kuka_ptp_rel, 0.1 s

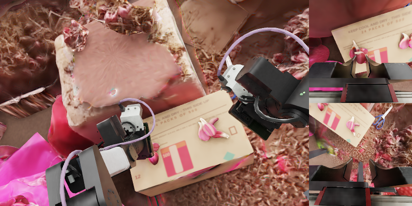R joints 21 63 35 -32 0 -1, 220 -146 381, 47 19 -86, 38 -93 1, 57. L joints -8 122 52 11 12 18, 387 156 224, 47 -27 -84, -48 -88 1, 31. Camera 2 3 1114, 49 6 -87, -46 -83 -31

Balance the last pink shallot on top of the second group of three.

R: GRIP(57.6)
L: PTP_REL {A1 0.01, A2 0.56, A3 -0.02, A4 0.57, A5 0.01, A6 0.01}
L: GRIP(24.8)
